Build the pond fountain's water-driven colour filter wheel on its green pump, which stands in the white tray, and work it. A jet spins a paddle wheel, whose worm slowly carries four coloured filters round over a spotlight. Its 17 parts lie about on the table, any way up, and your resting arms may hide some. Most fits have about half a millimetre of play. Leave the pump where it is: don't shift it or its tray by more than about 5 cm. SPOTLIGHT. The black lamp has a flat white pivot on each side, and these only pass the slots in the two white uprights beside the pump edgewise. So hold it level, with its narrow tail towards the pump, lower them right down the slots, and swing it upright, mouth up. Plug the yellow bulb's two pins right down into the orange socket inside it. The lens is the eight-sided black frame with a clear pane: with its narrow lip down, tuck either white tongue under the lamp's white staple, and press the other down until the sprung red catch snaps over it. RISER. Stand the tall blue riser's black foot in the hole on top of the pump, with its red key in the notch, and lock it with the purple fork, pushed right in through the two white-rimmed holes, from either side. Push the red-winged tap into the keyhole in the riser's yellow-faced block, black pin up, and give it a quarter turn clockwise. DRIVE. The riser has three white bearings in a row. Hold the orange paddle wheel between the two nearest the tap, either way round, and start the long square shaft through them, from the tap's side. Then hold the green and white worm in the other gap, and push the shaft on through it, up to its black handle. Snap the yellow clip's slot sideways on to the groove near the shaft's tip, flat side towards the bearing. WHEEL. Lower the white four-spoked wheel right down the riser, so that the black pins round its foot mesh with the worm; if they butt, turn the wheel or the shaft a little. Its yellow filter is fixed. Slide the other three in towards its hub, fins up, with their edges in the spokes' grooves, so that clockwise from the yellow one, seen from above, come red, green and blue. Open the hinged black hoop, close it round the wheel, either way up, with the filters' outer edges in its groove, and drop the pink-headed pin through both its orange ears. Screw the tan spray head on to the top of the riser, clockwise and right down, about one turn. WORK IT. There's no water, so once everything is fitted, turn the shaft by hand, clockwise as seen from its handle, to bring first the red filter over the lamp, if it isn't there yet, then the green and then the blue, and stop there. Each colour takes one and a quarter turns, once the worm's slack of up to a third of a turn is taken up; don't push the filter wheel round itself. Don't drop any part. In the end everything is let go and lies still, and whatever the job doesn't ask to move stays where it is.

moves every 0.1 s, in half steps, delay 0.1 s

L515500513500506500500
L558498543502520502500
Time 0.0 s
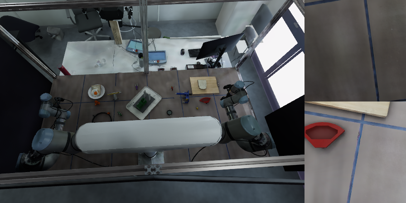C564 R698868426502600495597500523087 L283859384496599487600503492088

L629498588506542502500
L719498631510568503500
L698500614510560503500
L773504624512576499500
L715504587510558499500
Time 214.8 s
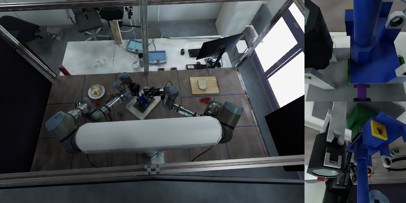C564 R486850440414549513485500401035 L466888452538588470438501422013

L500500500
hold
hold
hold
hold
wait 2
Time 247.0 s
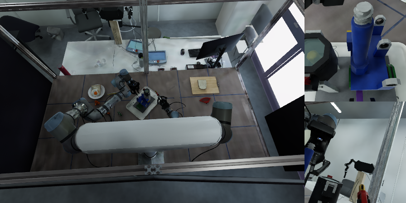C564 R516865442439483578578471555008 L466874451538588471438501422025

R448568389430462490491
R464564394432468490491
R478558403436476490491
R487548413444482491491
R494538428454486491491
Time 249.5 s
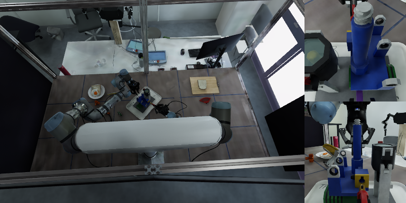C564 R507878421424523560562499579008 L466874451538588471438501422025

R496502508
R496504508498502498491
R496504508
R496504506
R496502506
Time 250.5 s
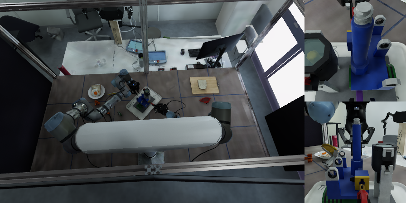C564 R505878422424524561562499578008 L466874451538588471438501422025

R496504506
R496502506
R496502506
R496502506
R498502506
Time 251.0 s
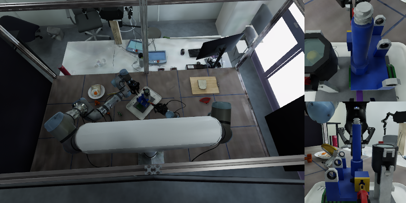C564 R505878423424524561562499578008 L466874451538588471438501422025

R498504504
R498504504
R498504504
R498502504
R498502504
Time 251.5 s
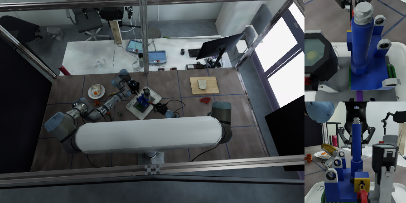C564 R504879423424524561562499578008 L466874451538588471438501422025

R498500504
R496500504
R496500504
R496500504
R496500504
R496502504
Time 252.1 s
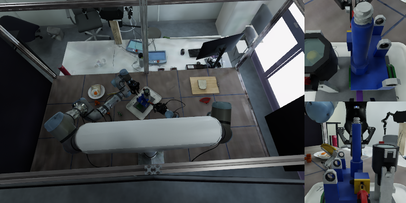C564 R503878424424524561562499578008 L466874451538588471438501422025

R496502504
R496500504
R496500504
R496500504
R496500506
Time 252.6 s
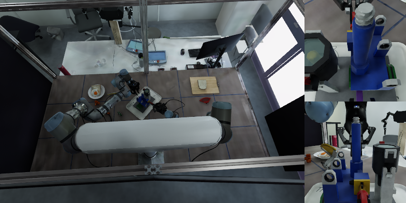C564 R503879425424524561562499578008 L466874451538588471438501422025

R496500504
R496500504
R496500504
R496500504
R496500506
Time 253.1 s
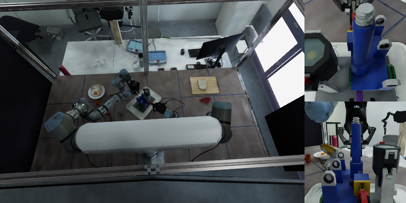C564 R502878425424524561562499578008 L466874451538588471438501422025

R496500506
R494500506
R496500504
R496500504
R496500504
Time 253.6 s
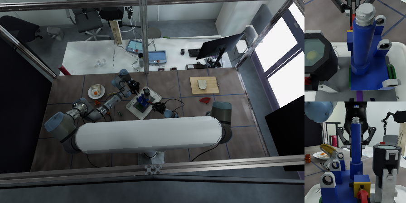C564 R501878426424524561562499578008 L466874451538588471438501422025

R496500506
R496500504
R496500504
R496500504
R496500504
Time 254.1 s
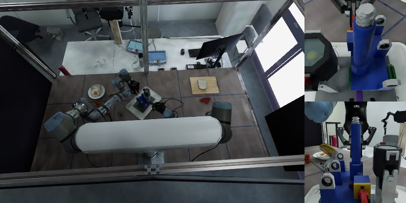C564 R500878427424524561562499578008 L466874451538588471438501422025

R496500504
R496500504
R496500504
R498502504
R498502504
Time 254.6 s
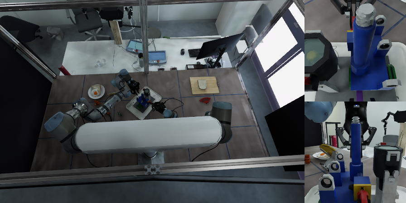C564 R499878427424524561562499578008 L466874451538588471438501422025

R498500504
R498500502
R496500502
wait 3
R500500500
hold
R502498498
R502498498
R504498496
R504498496
R504498496
R504498498
hold
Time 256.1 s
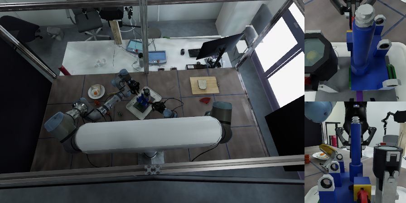C564 R500878427424524561562499578008 L466874451538588471438501422025

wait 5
R496502500
R494502500
R494502500
R494502502
R494502502
R496502502
R496502504
R496502502
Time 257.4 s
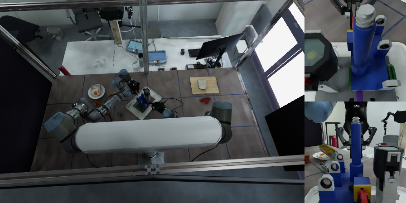C564 R499878427424524561562499578008 L466874451538588471438501422025

hold
hold
R500500500
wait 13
R502498498487500509491
R502498498475500519491
R502498498464500528491
R502496498458500534491
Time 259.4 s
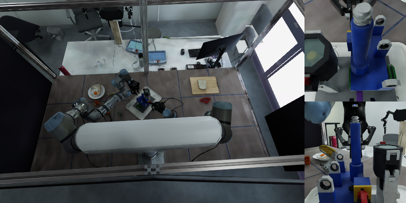C564 R499879427423524559562509578008 L466874451538588471438501422025

R502498498454500535492
R502498498452498537491
R502498500452498537491
R502498500452498539491
R502498500452498539491
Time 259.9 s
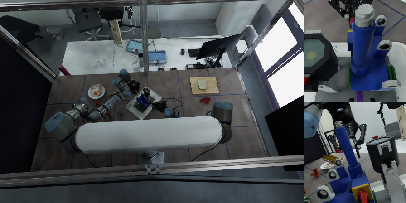C564 R499878427418523553557540572008 L466874451538588471438501422025

R504498500450498539492
R504498500450498539492
R504498500450500539492
R504500500450500539491
R504500500452500539492
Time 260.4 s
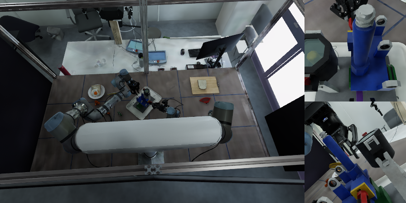C564 R499878427414518547546567558008 L466874451538588471438501422025

R504500500452500539491
R504500500452498539492
R504500500452498539492
R504500500450498539491
R504500500450498537492
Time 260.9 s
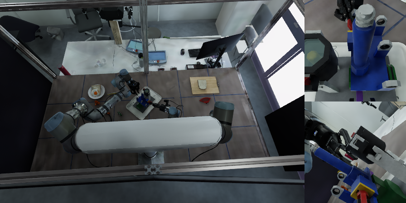C564 R499878427410511543529588538008 L466874451538588471438501422025

R504498500450498537492
R504498500450498537492
R504500500452498539492
R504500500452500539492
R504500500452500539492
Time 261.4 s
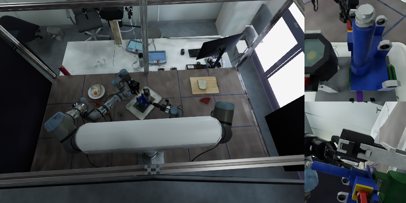C564 R499878427408503540510598514008 L466874451538588471438501422025

R504500500462500530492
R502500498473500520492
R502500500485500511492
R502500500492500506491
hold
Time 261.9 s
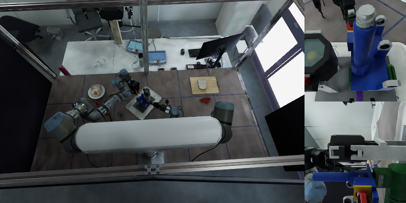C564 R499878427408499540499600501008 L466874451538588471438501422025

hold
hold
hold
hold
hold
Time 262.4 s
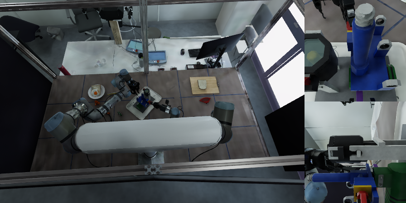C564 R499878427408499540499600500008 L466874451538588471438501422025

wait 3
R500500500502500500514
R500500500502500500512
R500500500502500500512
R500500500500500500512
R500502500500500498508
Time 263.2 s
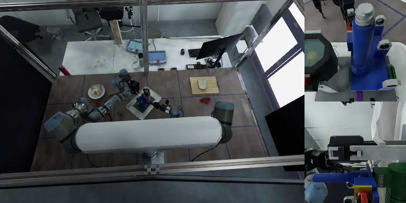C564 R499878427408499540499600500021 L466874451538588471438501422025

hold
hold
hold
hold
R498496498
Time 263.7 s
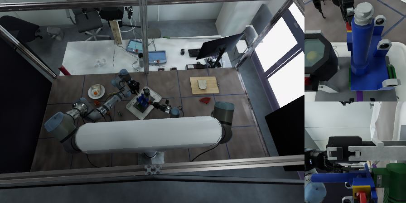C564 R499879427408500540500600500020 L466874451538588471438501422025

R498496500
hold
hold
R510498497
R518498493
R527498490
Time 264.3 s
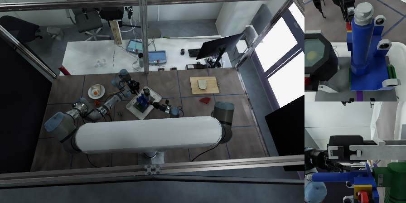C564 R499878427408499540500600500020 L466874451538588471438501422025

R531500488
R525500489
R543484480
R562466474
R556466475
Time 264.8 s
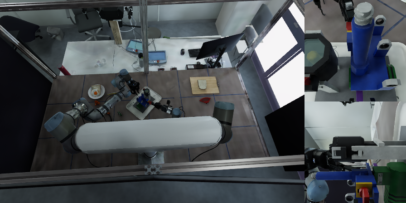C564 R504876425408499540499600500020 L466874451538588471438501422025

R543474482
R527486490
R514494495
R508498496
R504500498
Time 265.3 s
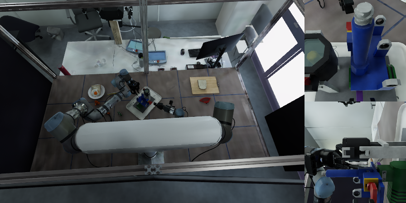C564 R509873423408499540499600500020 L466874451538588471438501422025

hold
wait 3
L494504498502500500500
L476514493510502505500
L449528483521508513500
L416542471535512522500
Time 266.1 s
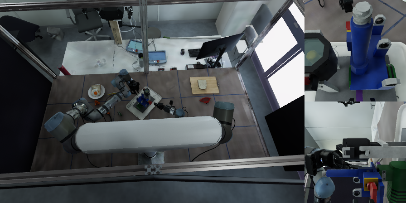C564 R509873423408499540500600500020 L464874451537589473438502422025

L384546459548518531500
L355536449558522537500
L335516442566526542500
L321488435570528544500
L318456433571528546500
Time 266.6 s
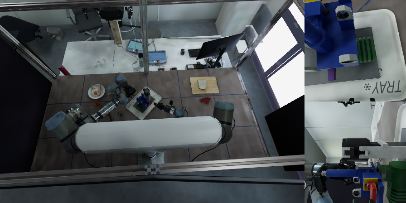C564 R509873423408500540500600500020 L445880445519598496429511431025

L324430434567526546500
L339412439562524542500
L365408446552520537500
L398422458538516528500
L434444472525510519500
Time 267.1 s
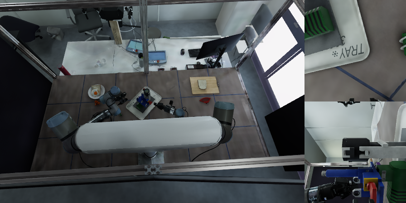C564 R509873423408499540500600500020 L421869436499596527418515445025

L463466482515506511500
L481482491508502506500
L490492493
L496496496
hold
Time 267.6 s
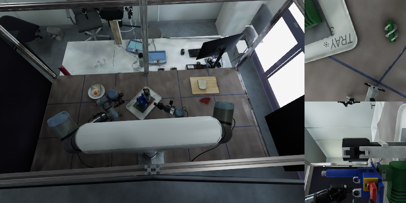C564 R509873423408499540500600500020 L416865434495594533416514448025

hold
hold
hold
L496504502500502500500
L486510507498508504500
L469520512497514510500
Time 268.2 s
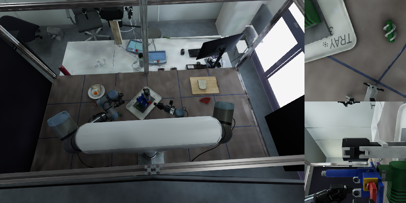C564 R509873423408499540500600500020 L416865433495594533416514448025

L449534519495522516500
L424544528493530524500
L402556532488540529500
L382564535486546533500
L366570536482554537500
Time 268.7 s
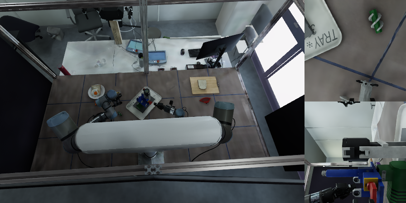C564 R509873423408499540500600500020 L406871436489595531408502461025

L350576535480558539500
L338578533476560541500
L330578528474562541500
L326576524472562538500
L325572518470560536500
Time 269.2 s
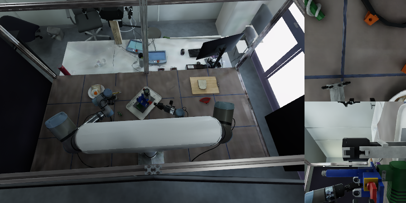C564 R509873423408499540500600500020 L383883441478594525403479492025

L329566512470558534500
L337560507470554530500
L352552503470548526500
L370544500475542523500
L394536500477534517500
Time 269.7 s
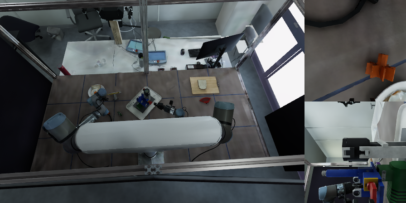C564 R509873423408499540500600500020 L358893442468593517410464526025

L422526499483524513500
L450516499490516507500
L470508500494510504500
L484504501
L490502501
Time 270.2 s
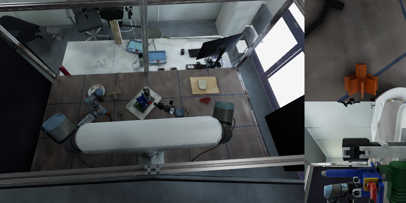C564 R509873423408499540500600500020 L350895442465593515415462536025

L494500502
L496500502
hold
hold
hold
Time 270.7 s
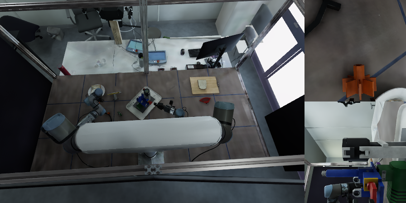C564 R509873423408499540500600500020 L350895442465593515415462536025

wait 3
L498502494500498500516
L495504488500498500516
L491506479500498500516
L489508475500500500516
L490510471500500500508
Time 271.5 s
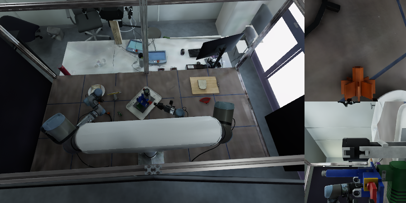C564 R509873423408499540500600500020 L348896440465593514414462535041

L490510471
L490510471
L490510471
L490510471
L490510471
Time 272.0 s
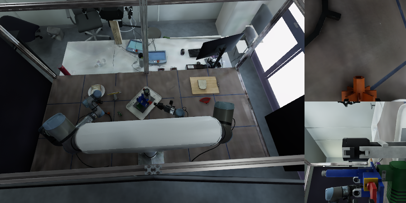C564 R509873423408499540500600500020 L346897436465593514414462535041

L490510471
L490510471
L489514479
L491516485
L492520494
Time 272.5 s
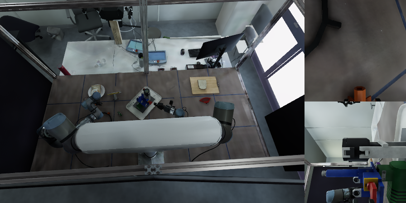C564 R509873423408499540500600500020 L345898433465593514414462535041

L492522498
L492520500
L494520500
L496518502
L496516502
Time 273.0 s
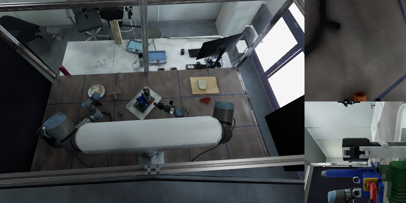C564 R509873423408499540500600500020 L343901433465593514414462535041

L498516502
L498516502
L500514502
L500514502
L500510502
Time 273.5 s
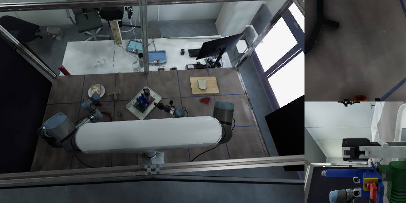C564 R509873423408499540500600500020 L342903433465593514414462535041

L500510502
L502508502
L502508502
L502508502
L502510502
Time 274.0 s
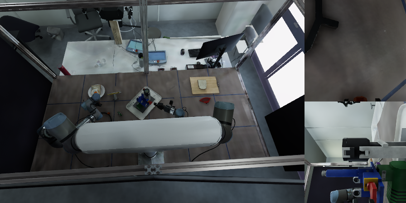C564 R509873423408499540500600500020 L342905433465593514414462535041

L500510502
L502508502
L502506502
L504506504
L504506504
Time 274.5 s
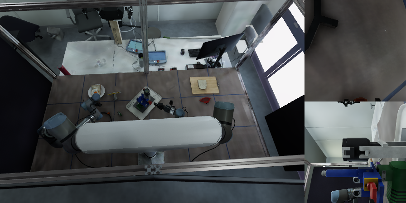C564 R509873423408499540500600500020 L342906433465593514414462535041

L504506504
L504506504
L502506504
L502504504
L502504502
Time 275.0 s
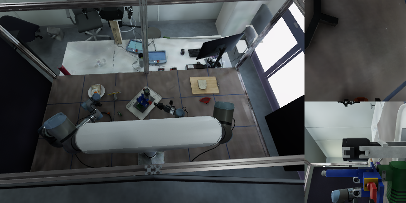C564 R509873423408499540500600500020 L342907434465593514414462535041

hold
hold
L502500500500500500460
L502500500500500500460
L502500500500500500460
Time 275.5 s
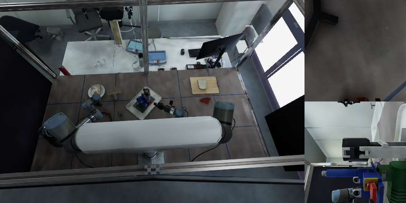C564 R509873423408499540500600500020 L342907434465593514414462535041

hold
L500500500500500500468
L500500500500500500480
L500500500500500500481
L500500500500500500481
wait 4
L500480500
L500462500
L500426500
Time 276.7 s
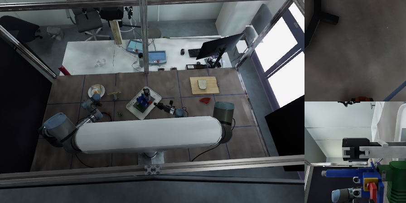C564 R509873423408499540500600500020 L343906434465593515414462535020

L496396500
L494410500
L496432500
L496460500
L496478500
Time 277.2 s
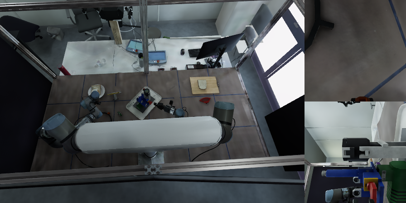C564 R509873423408499540500600500020 L342894434465593515414462535020

L496490500
L496494500
L496496500
hold
hold
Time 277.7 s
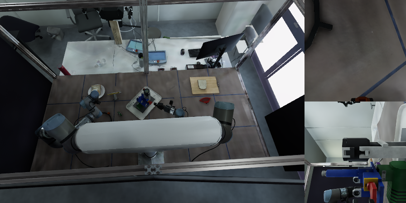C564 R509873423408499540500600500020 L342893434465593515414462535020

hold
hold
hold
R500500500541500484519
R500500500580500467519
R500502500617500451519
